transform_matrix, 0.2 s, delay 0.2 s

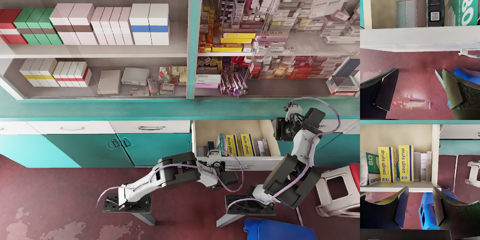R 292 -425 331, 63 2 -78, 2 -100 -1, 47. L 178 -106 120, 71 3 -70, 0 -100 -4, 85. Camera -165 26 1185, 53 2 -85, 2 -100 -1
right matrix: 0.777 0.024 0.629 0.292 0.015 -1.000 0.019 -0.425 0.630 -0.005 -0.777 0.331; gripper: 0.047
left matrix: 0.704 -0.002 0.710 0.178 -0.033 -0.999 0.030 -0.106 0.710 -0.045 -0.703 0.120; gripper: 0.085

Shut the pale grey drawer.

right gripper: 0.046
left matrix: 0.691 -0.009 0.723 0.180 -0.020 -1.000 0.006 -0.108 0.723 -0.019 -0.691 0.134
